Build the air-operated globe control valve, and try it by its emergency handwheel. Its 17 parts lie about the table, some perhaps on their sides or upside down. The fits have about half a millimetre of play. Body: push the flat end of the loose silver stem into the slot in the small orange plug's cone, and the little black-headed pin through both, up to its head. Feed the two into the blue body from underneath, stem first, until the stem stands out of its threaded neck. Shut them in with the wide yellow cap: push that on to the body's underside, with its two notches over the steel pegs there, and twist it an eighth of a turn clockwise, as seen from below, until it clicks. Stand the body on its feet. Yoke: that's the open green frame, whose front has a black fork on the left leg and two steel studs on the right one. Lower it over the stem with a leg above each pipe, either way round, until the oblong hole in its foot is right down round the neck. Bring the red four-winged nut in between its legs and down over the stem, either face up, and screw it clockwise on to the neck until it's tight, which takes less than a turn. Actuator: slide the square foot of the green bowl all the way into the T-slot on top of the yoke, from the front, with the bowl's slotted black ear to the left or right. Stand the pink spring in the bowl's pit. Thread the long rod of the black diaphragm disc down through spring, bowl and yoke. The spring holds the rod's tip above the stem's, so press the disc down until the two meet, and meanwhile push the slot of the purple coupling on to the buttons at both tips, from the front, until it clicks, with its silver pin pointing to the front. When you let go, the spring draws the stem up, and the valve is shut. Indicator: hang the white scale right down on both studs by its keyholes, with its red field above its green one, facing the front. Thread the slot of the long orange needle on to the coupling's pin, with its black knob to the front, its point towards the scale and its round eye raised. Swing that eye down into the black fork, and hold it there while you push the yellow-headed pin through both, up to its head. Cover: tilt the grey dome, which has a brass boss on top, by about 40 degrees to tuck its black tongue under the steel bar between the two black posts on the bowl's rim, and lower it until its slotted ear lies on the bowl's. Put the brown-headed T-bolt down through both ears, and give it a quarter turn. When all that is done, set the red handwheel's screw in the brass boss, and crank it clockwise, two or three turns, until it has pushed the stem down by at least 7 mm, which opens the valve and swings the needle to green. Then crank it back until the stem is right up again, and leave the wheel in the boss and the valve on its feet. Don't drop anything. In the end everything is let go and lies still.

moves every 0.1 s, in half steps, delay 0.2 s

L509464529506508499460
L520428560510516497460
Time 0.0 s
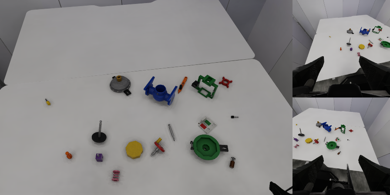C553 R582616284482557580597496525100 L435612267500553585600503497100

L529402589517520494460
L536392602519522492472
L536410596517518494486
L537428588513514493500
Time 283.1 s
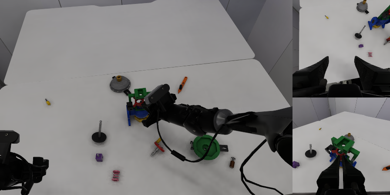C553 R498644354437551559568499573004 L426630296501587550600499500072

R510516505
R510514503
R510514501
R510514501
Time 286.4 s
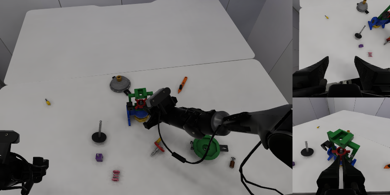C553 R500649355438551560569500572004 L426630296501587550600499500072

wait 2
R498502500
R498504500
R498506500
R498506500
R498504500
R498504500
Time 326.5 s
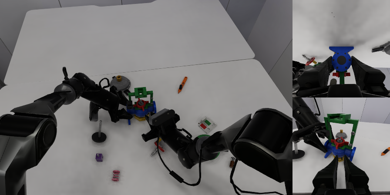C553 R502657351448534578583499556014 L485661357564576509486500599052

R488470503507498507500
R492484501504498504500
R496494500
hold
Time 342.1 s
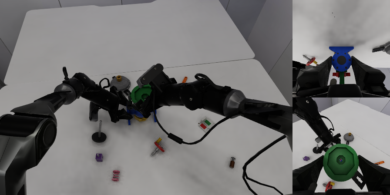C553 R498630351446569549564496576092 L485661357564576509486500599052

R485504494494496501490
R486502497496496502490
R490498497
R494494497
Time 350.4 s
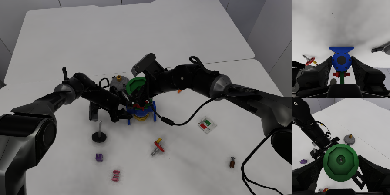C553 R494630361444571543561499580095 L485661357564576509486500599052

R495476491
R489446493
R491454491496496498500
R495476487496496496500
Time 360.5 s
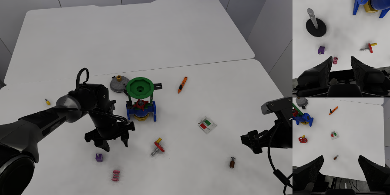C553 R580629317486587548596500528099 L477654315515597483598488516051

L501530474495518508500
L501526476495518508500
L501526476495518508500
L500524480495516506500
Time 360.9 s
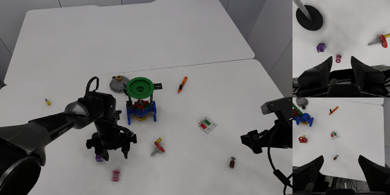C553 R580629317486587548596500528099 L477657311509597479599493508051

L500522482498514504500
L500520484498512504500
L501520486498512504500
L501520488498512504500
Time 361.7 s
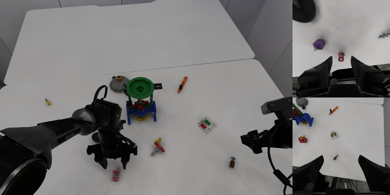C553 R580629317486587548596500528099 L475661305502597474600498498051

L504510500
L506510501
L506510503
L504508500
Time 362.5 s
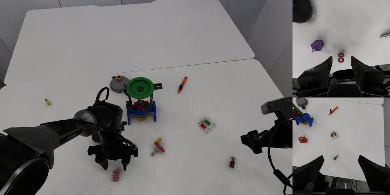C553 R580629317486587548596500528099 L476662305501597474600498496051

L500512500500502502486
L500522498502502502486
L500526498502500502493
L498524498
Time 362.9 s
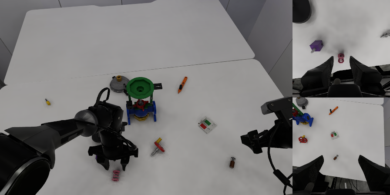C553 R580629317486587548596500528099 L476663304501596474600498495041

L498520500
L498518500502500502500
L498518500
L498518500
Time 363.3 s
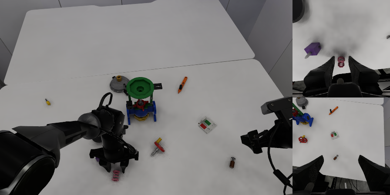C553 R580629317486587548596500528099 L476667304500597474600499495037

L500512500
L500506500
hold
hold
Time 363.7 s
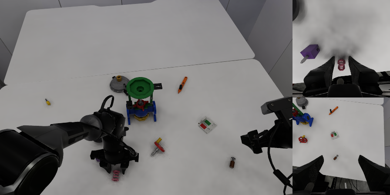C553 R580629317486587548596500528099 L476669304499597475600499494037

hold
L498502498500500502463
L498502498500500502463
L500502498500498502478
L500502498500498500480
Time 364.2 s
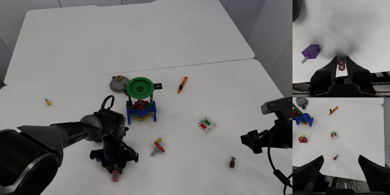C553 R580629317486587548596500528099 L476669304498597475600500493021

L500502498500498500480
L500502498500500500480
hold
hold
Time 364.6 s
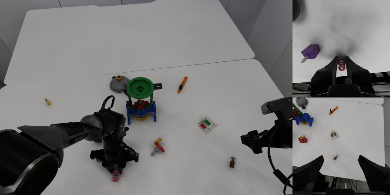C553 R580629317486587548596500528099 L476669304498597475600500494021

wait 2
L509466509502500496490
L518432518507502491490
L543426531516506480490
L564430541523508468490
L555452532519508474490
L560454538523508470490
L569450547528508467490
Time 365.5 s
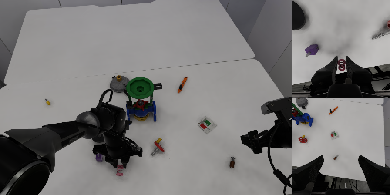C553 R580629317486587548596500528099 L482662307508598482599491491021

L560452544525506470490
L563446547527506471490
L567442549529508469490
L558446542527508473490
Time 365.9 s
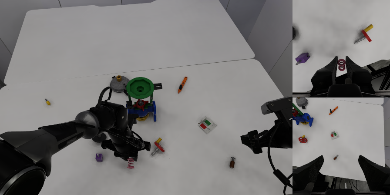C553 R580630317486587548596500528099 L489659312519598491597480487021

L561438547529506471490
L569430553534506467490
L576422562542506464490
L580416567546506463490
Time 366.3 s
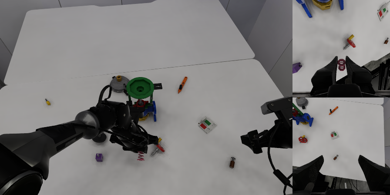C553 R580630317486587548596500528099 L499654318533594504593468481021

L573410570548504465490
L569406572548502465490
L561402575549498469490
L554398576551496471490
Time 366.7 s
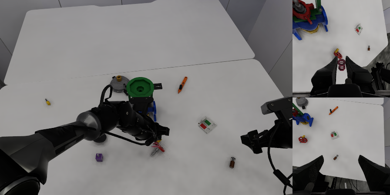C553 R580630317486587548596500528099 L509647326547586520587459472021

L542396577553490475490
L532394578553486477490
L518394578552482481490
L510392577552480485490
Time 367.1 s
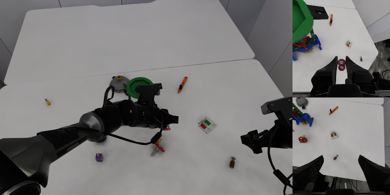C553 R580630317486587548596500528099 L517637336556572541582456464021

L502390573552478487490
L499388568551476489490
L491388563551474489490
L488388559549474491490
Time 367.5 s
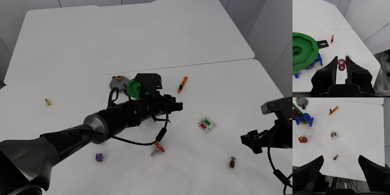C553 R580630317486587548596500528099 L519627348554555563584460463021

L476398554547470493490
L469408549543468496490
L455430544536462504490
L448450539531460509490
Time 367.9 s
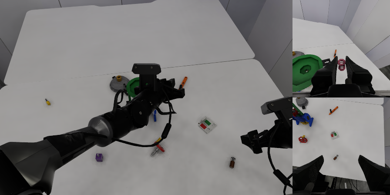C553 R580630317486587548596500528099 L517615356545536582588467466021

L439472530523458514490
L435486523516456518490
L438498514510460519490
L445504508506466519490
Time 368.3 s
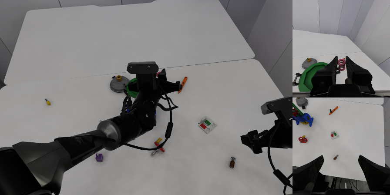C553 R580630317486587548596500528099 L508612362521525595596479485021

L453502505504472517490
L472492503503482510490
L476492501501486508490
L480490500501488508490
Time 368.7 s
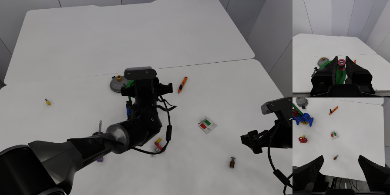C553 R580630317486587548596500528099 L500616362502525597599489501021

L480490500501488508490
L484490500501490506490
L486490501501490506490
L486490501502492504490
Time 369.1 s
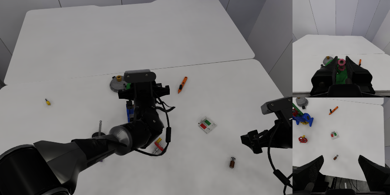C553 R580630317486587548596500528099 L497618361495526596600494507021

L486490501502492504490
L488488503502492504490
L492486503
L496484504
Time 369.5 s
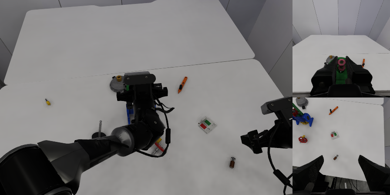C553 R580630317486587548596500528099 L495619361490527596599498511021

L500478504
L502478504
L502478504
L501478506
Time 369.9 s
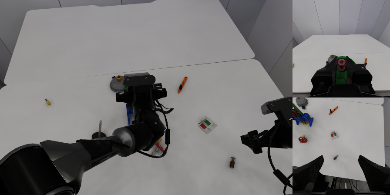C553 R580630317486587548596500528099 L494620361488527595599500513021

L502480504
L500484504
L498488502
L498490502
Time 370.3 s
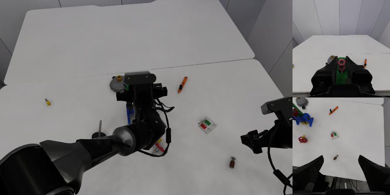C553 R580630317486587548596500528099 L494619361488526596599500513021

L498494502
hold
hold
hold
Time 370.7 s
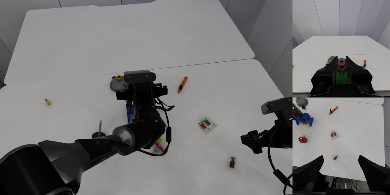C553 R580630317486587548596500528099 L494618361488526596599499513021

L502506500498502504490
L504510498495504508490
L504516500495504506490
L504522500
L504524500
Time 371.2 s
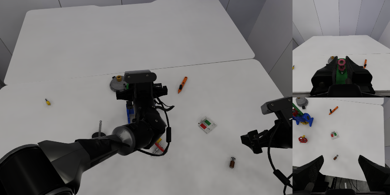C553 R580630317486587548596500528099 L494618361488526596599502512021

L504522498
L506522499
L506520499
L504520498
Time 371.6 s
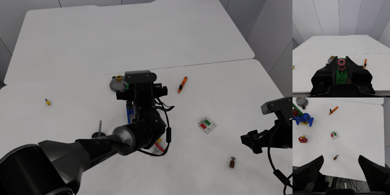C553 R580630317486587548596500528099 L494618361488526596599501512021

L504520500
L504520500
L504516498
L502510498
L502504500
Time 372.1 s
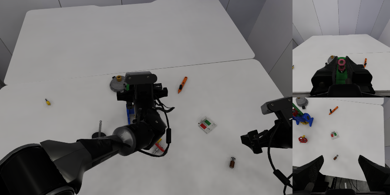C553 R580630317486587548596500528099 L495620361488527595599502511021

hold
hold
hold
hold
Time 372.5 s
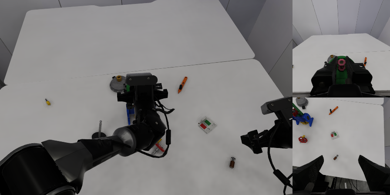C553 R580630317486587548596500528099 L495621361489528595599503511021

L500500500
L498502500
L498504500
L498506500
L500508500
L498508500
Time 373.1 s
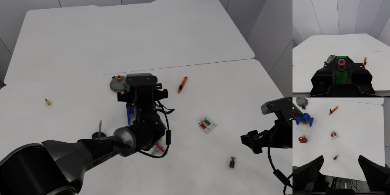C553 R580630317486587548596500528099 L495621361489527596599502511021

L498508500
L498508500
L498508500
L498508500
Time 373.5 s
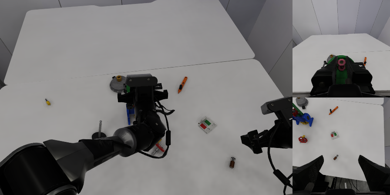C553 R580630317486587548596500528099 L495622361489527596599502511021

L498506500
L498508500
L498506500
L498506500
L498506500
L498506500
L498506500
L498506500
L498504500
L498504498
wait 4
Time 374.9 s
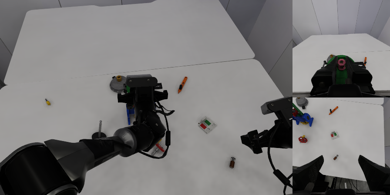C553 R580630317486587548596500528099 L495622361489527596599502511021

L496500500
L494498499496498500490
L496498500
L496498498
L502496498
L506490499
L506488501
L506488505
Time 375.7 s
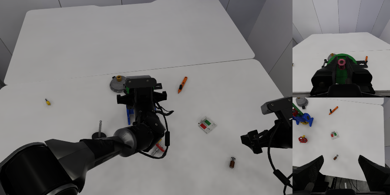C553 R580630317486587548596500528099 L494624361488529595599502512021

L503488506
L501488508
L501488506
L501488506
L500488504
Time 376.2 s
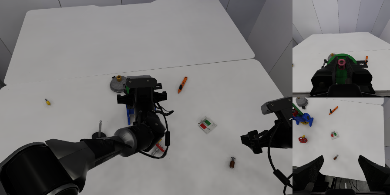C553 R580630317486587548596500528099 L494624361488529595599503512021

L498490504
L498490502
L498490500
L500490498
L500490496
L502490496
L507490495
L506490497
L506490501
L504490500
L504490502
L502490502
L500488502
L500490502
L500490502
L502490502
L502488502
L504488500
L504490500
L504490500
L502490502
L502490502
L502490502
L502492500
L502492500
L502492500
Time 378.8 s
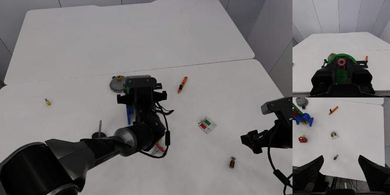C553 R580630317486587548596500528099 L494624361488530595599502512020

L500492500
L500494502
hold
hold
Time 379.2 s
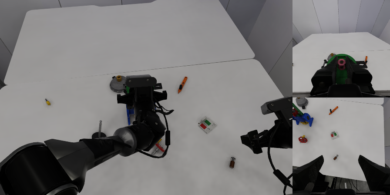C553 R580630317486587548596500528099 L494623361488530595599502512020

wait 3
L500502500
hold
L500504500
L500506500
L500508500
L500510500
L500512500
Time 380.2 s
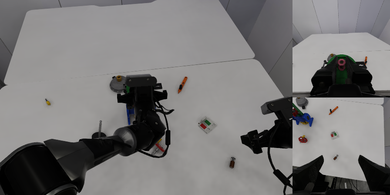C553 R580630317486587548596500528099 L494623361488529595599502511020

L498512500
L498512500
L498512500
L498512498
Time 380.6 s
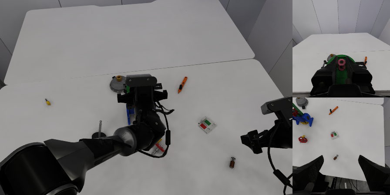C553 R580630317486587548596500528099 L495623361489529595599502511020

L498512498
L498508498
L498506500
hold
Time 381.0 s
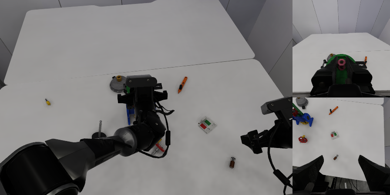C553 R580630317486587548596500528099 L495624361489529595599502511020

hold
L498502500500498500517
L500500500500500500517
L500500500500500500513
hold
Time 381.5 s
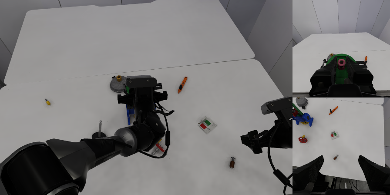C553 R580630317486587548596500528099 L495624361489529595599502511029

L503468490
L506440481
L504444484
L507458489
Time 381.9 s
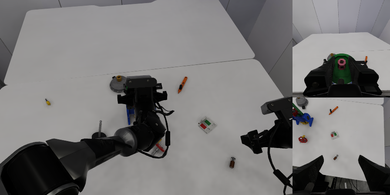C553 R580630317486587548596500528099 L494623361488529595599502512036

L505476494
L504484496
L506482497
L504486498
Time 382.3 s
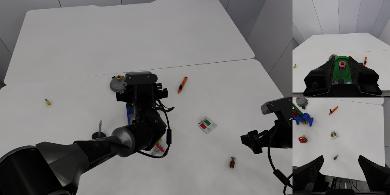C553 R580630317486587548596500528099 L494619359488530595599503512036

L502490498
L502496500
L502498500
hold
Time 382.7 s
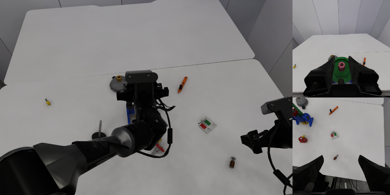C553 R580630317486587548596500528099 L495617359488529595599502512036

hold
hold
L506454505511504493500
L511408511520508484500
L513372511528510479500
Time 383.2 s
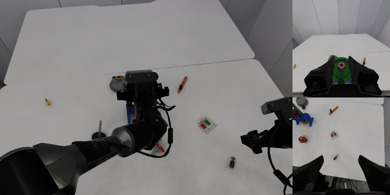C553 R580630317486587548596500528099 L495616359488529595599501512036

L513360511533512477500
L507360507533512477500
L506364503530514479500
L500364496530514481500
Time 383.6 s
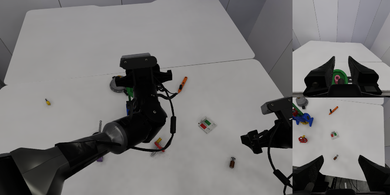C553 R580630317486587548596500528099 L497596360495515599599489507036

L495364493530512481500
L489364489530512483500
L486364484530512485500
L480366480530514487500
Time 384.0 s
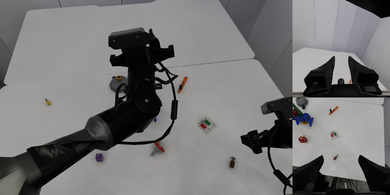C553 R580630317486587548596500528099 L497570359502496600597476497036

L474368475531514489500
L468376475530518497500
L465382472530520505500
L469436487516522520500
